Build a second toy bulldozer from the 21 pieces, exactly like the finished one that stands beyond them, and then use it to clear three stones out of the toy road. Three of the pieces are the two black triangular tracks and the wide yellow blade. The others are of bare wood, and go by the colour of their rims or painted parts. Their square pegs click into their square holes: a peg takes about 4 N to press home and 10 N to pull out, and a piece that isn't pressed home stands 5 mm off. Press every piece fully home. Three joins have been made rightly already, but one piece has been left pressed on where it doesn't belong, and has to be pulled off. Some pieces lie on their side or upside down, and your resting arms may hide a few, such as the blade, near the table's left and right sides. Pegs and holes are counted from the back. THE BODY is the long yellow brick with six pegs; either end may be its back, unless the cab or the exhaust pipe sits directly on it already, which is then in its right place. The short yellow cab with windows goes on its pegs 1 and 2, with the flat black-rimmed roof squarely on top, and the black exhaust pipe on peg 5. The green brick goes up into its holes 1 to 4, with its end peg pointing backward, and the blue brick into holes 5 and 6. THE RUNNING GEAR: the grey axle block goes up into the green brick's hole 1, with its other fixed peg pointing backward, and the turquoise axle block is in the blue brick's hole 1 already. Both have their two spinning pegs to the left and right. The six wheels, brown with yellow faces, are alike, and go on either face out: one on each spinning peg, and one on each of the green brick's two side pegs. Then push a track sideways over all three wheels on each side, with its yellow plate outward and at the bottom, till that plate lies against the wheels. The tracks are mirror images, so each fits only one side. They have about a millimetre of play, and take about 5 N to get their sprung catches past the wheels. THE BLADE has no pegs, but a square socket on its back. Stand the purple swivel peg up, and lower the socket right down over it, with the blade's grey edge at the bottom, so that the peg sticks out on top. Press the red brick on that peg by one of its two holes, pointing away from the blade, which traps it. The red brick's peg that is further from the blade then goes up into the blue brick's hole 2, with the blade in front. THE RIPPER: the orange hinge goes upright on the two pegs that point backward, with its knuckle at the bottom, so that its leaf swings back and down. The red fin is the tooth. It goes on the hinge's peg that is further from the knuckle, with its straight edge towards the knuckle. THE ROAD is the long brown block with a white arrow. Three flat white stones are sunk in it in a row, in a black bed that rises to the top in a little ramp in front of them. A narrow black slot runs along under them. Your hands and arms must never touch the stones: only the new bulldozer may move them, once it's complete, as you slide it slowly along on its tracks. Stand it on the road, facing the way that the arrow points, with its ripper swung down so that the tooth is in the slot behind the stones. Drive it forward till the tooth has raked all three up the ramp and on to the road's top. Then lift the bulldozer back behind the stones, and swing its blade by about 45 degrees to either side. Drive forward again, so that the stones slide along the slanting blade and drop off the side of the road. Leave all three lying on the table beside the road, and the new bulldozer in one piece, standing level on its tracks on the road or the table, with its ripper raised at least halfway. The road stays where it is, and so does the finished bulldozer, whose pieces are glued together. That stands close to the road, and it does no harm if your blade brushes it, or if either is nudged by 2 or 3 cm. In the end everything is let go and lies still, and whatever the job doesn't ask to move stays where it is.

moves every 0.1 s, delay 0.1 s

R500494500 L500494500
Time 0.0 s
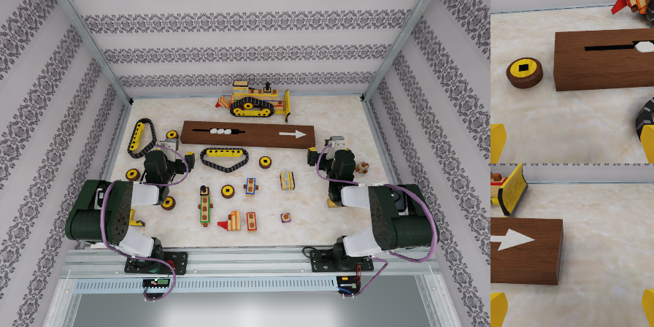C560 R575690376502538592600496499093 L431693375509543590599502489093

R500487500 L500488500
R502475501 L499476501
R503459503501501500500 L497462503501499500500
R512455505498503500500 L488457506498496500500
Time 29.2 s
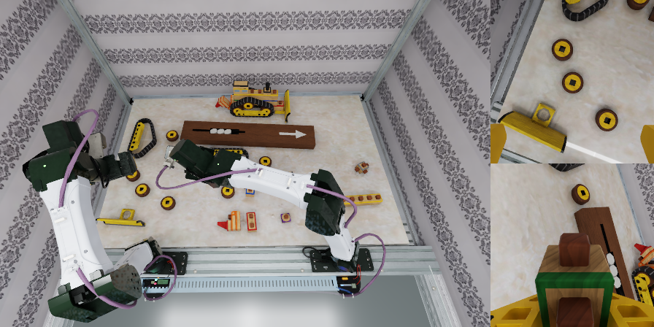C560 R457662351459565564531444577031 L401648329483588543593500537093

R502474522504522530490
R503474522504521531490
R504474521504521531490
R505474521504521531490
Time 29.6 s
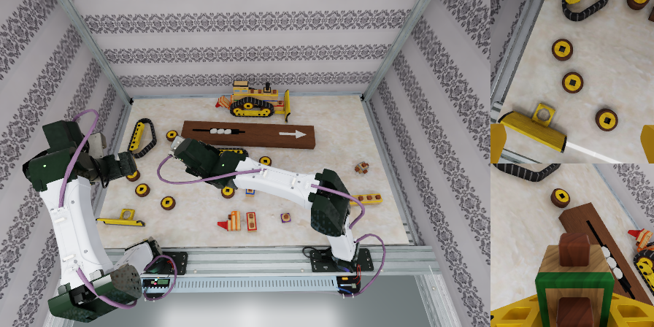C560 R460660354460558571557455569031 L401648329483588543593500537093

R505473521504520532490
R507473520504520532490
R508474519504519531490
R506474517505517529490
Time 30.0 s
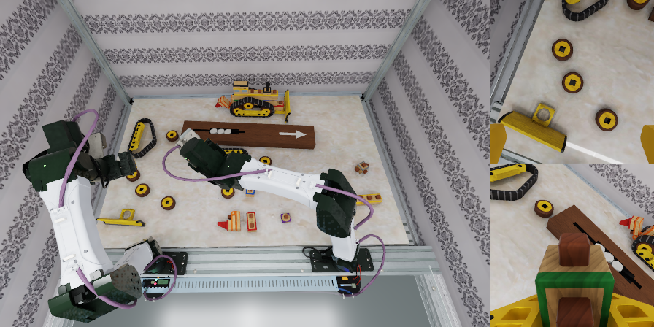C560 R463658357462552577576469558031 L401648329483588543593500537093

R505476516505515526490
R504477514505514524490
R505478514505513523490
R506479514505512523490
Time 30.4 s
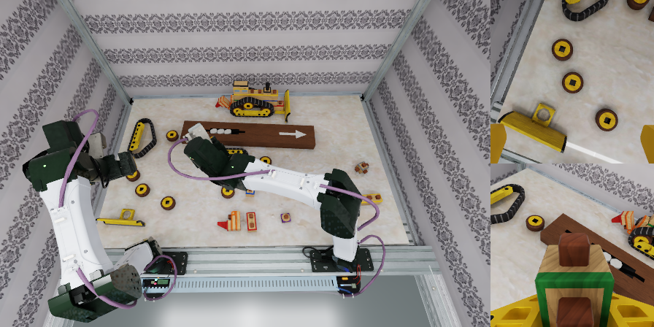C560 R465656359464547580585482549031 L401648329483588543593500537093

R505480513506511521490
R502481512506509518490
R500482510506507514490
R499483509506505512490
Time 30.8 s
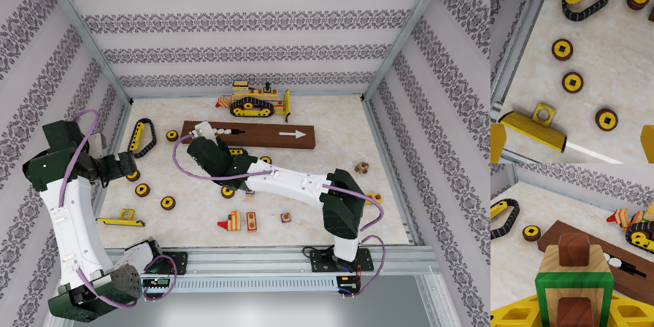C560 R467655360465544583590490543031 L401648329483588543593500537093

R499484508506504510490
R499485508506504510490
R499485508506503509490
R499485508506503509490
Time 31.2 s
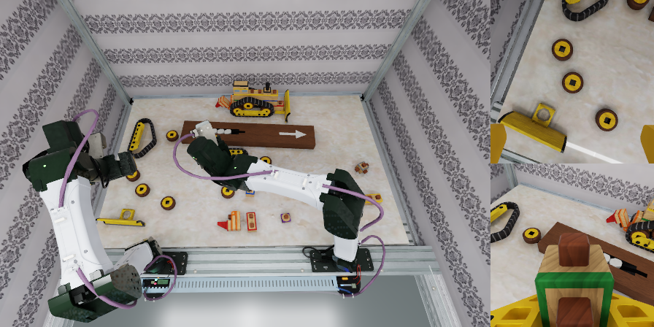C560 R467654360465544583590491543031 L401648329483588543593500537093

R498485508506503509490
R498485508506503509490
R499485508506503509490
R498485508506503509490
R498485508506503509490
R498485508506503509490
R498485508506503509490
R498485508506503509490
R498486508506503508490
R498486506505502508490
R497487504504502507490
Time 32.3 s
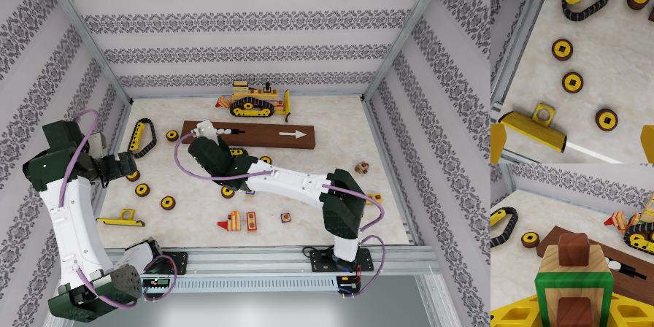C560 R467654361466542584591492541031 L401648329483588543593500537093

R496488503504501506490
R496489503503501506490
R496490503503500505490
R495491502503500505490
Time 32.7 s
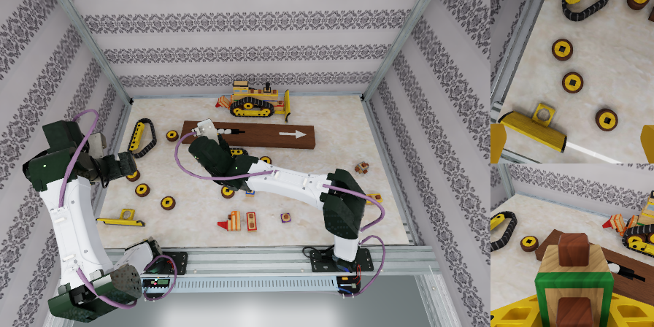C560 R468653361466540585592493540031 L401648329483588543593500537093

R496491502503500505490
R496491502503500505490
R496491502503500505490
R501489504502504511490
R506487506502508518490
R510485507502511523490
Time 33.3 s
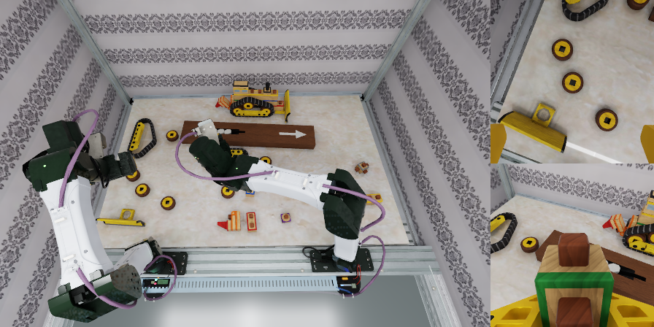C560 R469653361467539586593497537031 L401648329483588543593500537093

R512483508502513526490
R512481508502513528490
R512481508502513530490
R513482507502513530490
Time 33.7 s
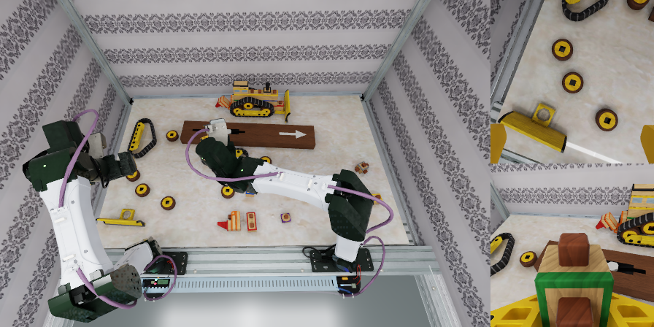C560 R473652363470535589595513527031 L401648329483588543593500537093

R513482507503513530490
R513483506503513530490 L503503512504499500480
R514484506503512530490 L506507523507498500480
R513487505503511529490 L511511536512497499489
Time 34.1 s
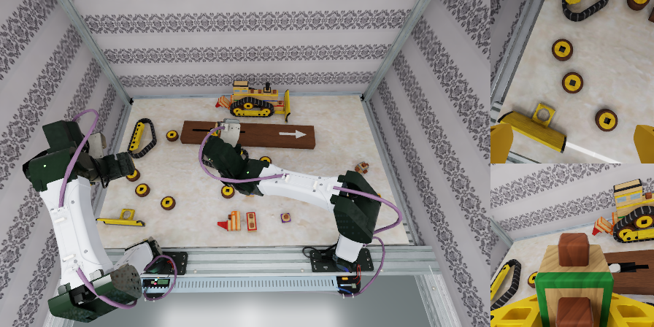C560 R478650364475529592592535515031 L402648330483588544593499537079

R512489505503510527490 L515511544516496498500
R508490505503509524490 L513506544518495498500
R507494504504508523490 L515502545521494497500
R508498504504507523490 L519500545522494496500
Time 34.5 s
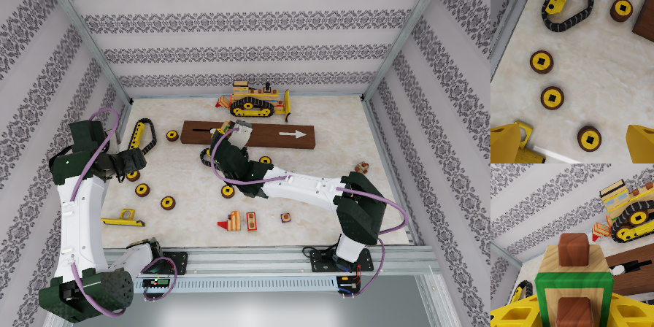C560 R482649365479523595583555505031 L408655341486584552592493538073

R508500503504507522490 L520499542522495495500
R509500504504507523490 L524496540523495493500
R509499503505507525490 L527494539524494492500
R508498503505506522490 L526492533522495492500
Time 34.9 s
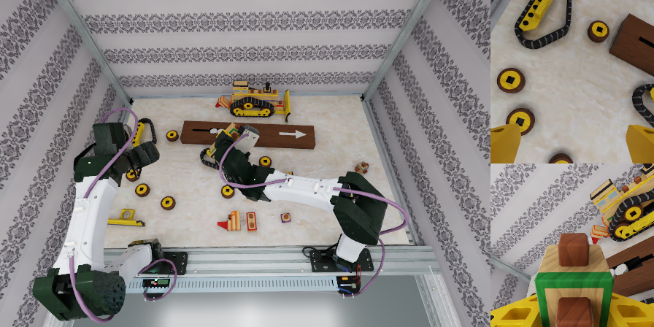C560 R486653366483519597573568499031 L416660351490577562591482537073

R510499502505506523490 L529490530523495490500
R512499502505506525490 L532489529524495488500
R510499501505505522490 L528488524522496489500
R512499501505506523490 L531487522522497486500
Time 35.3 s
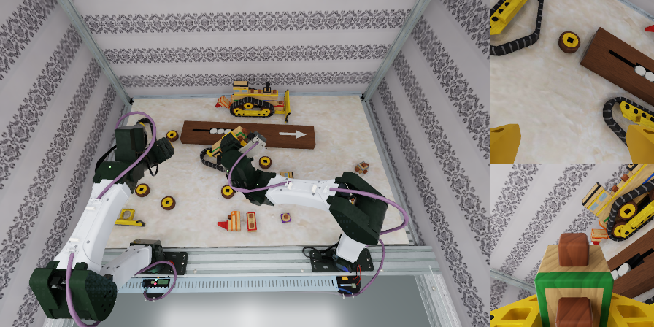C560 R490656366486515598562578497031 L425663356495570571589471535073

R513499500506506525490 L534486521523496484500
R510499500505505521490 L529485517520497487500
R513500499505505522490 L532485514519498484500
R515500498506505525490 L534483512521498482500
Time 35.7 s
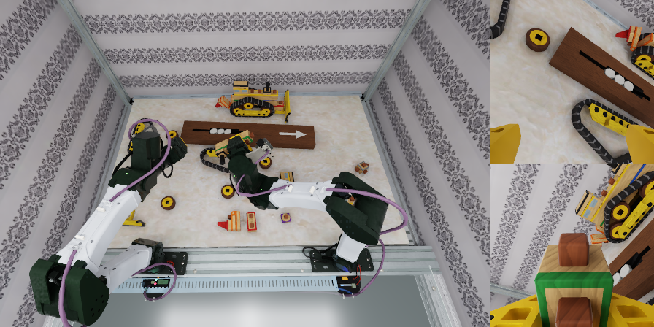C560 R494658365490511599547588495031 L435665360502562579584456531073

R520505497506506527490 L542485507521499479500
R523505496506507529490 L545485504520500476500
R522502496507506529490 L541480501520500474500
R521500495507505528490 L539477499520499473500
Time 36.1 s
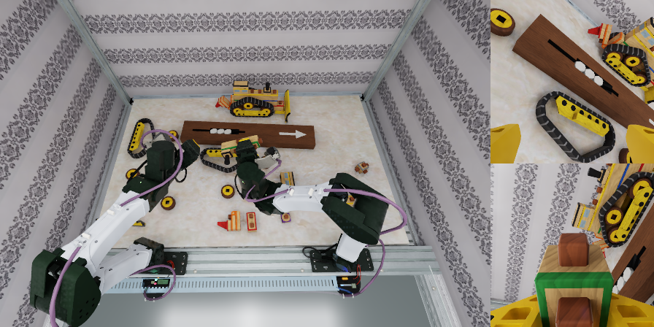C560 R501662364495507600528596495031 L448668360514552584577440524073

R517499496506504525490 L538477494519500472500
R514497497506503522490 L537476492518501471500
R508495498505502516490 L533475489516501470500
R503495499504501511490 L531474486515502469500
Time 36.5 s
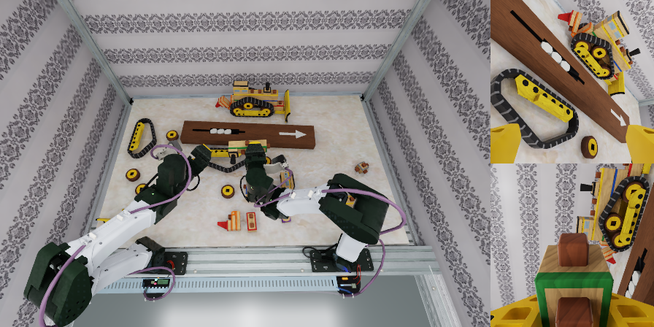C560 R507663363500503600508600497031 L460670357526539588562423516073

R500495500503500507490 L530473483514502469500
R498497500502499505490 L528474480512503469500
R498498500502498503490 L524474478511504469500
R497499500502498502490 L521474477509504468500
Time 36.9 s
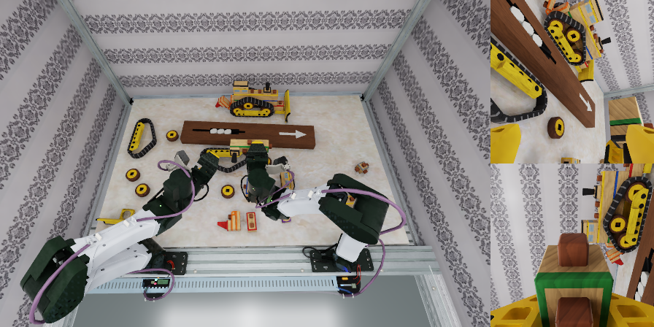C560 R508662363501501600502600499031 L471670350540525588541409508073

R497499500502498502490 L518474475508504468500
R497500500 L517473475507505468500
R497501500 L510474482507503474500
R497501500 L510474489506502476500
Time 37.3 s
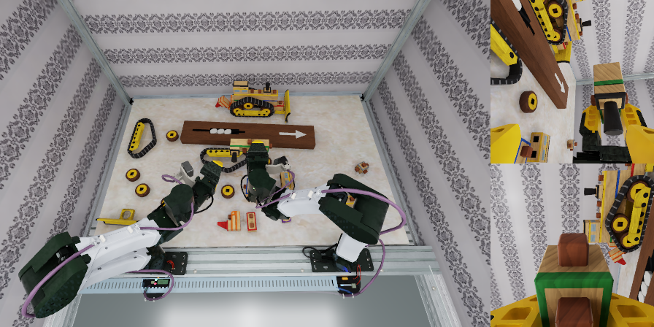C560 R508662363501500600500600500031 L477669342550514586520402504073

R497501500 L512475494505503477500
R497502500 L511480495504503482500
R497502500 L508486499503502487500
R497502500 L507485502504501490500
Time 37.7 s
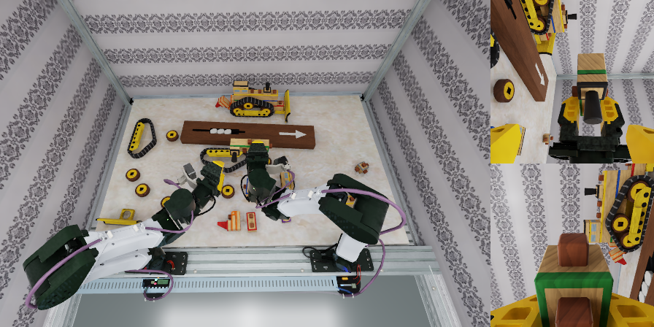C560 R508662363501500600500600500031 L480666342552506585508400503073

R497502500 L508487504504501492500
R497502500 L508487505504501493500
R497502500 L508482506505502493500
R496502500 L509478507505502493500
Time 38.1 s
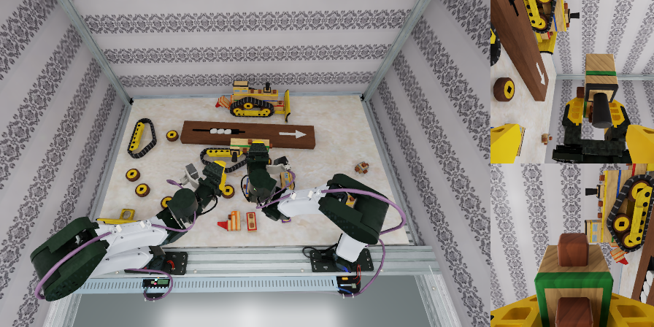C560 R508661363501499600499600501031 L481669343552507585507400504073

R497503501 L509476507506502492500
R497504501 L508478505506502493500
R497504501 L506481503505502493500
R497504500 L505481501505502494500
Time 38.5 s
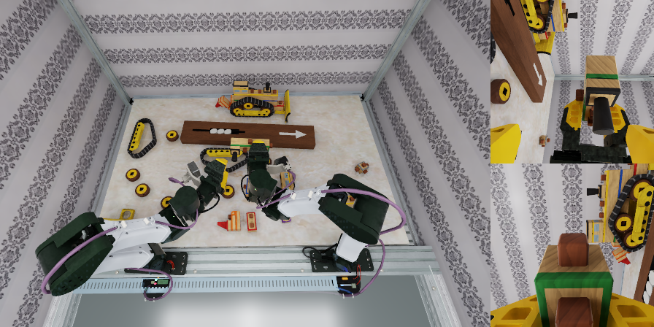C560 R508661363501499600498600501031 L482668345552506585506400504073

R497505500 L505480501505502493500
R497505501 L505480501505502494500
R497505501 L505480501505502494500
R497504500 L505481501505502494500
R497505501 L505481501505502494500
R497505501 L505481501505502494500
R497505501 L505481501505502494500
R497505500 L505481501505502494500
R497505500 L504484501504501495500
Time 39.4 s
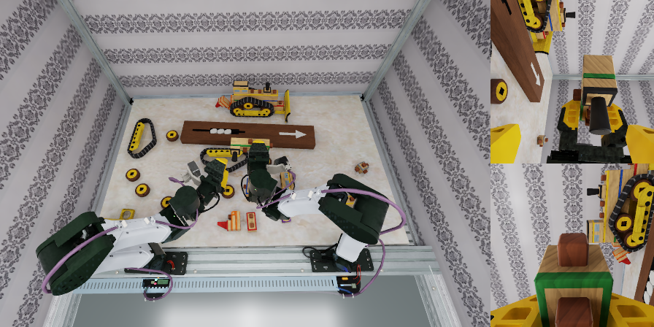C560 R509661363501499600498600501031 L483666345552503585503400502073

R497505500 L503489500503501496500
R496505500 L501495500
R497505501
R497504501
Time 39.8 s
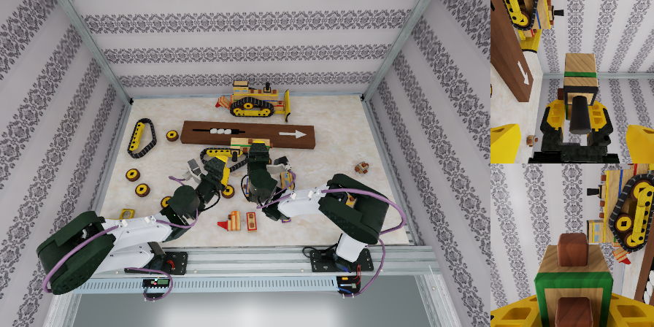C560 R509661363501499600498600501031 L483663345553499585500400499073

R497504500
R497504500
R497504500
R497504501
R497504501
R497504500
R497504500
R497504500
R497504500
R497504500
R497504501
R497504500
R497504501
